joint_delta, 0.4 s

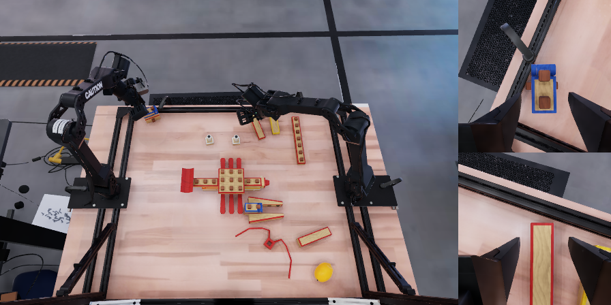R joints -35 119 85 -31 17 32, 320 -98 67, 47 16 -87, 33 -94 0, 49. L joints 81 100 71 -50 17 55, 338 359 96, 14 -31 -94, -92 -40 0, 49. Camera -301 15 1024, 42 0 -91, -1 -100 0

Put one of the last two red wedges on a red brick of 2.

R500500500500500500501 L489524478548497485500
